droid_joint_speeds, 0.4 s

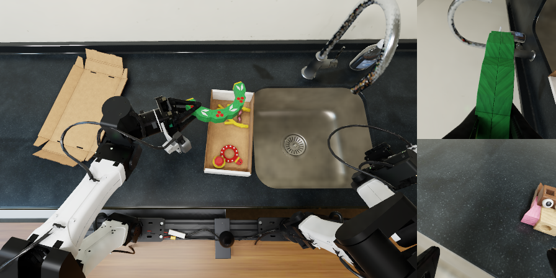R joints -53 88 29 28 9 1, 214 -580 80, 37 -77 -52, -87 -48 8, 88. L joints -13 75 39 26 54 91, 316 37 256, 38 -92 -10, -15 4 -99, 23. Camera 90 1 780, 26 1 -96, 0 -100 -1

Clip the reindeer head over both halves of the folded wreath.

[-0.10, 0.18, 0.06, 0.04, 0.22, 0.26, 0.08, 0.00, 0.00, 0.00, 0.00, 0.00, 0.00, 0.83]
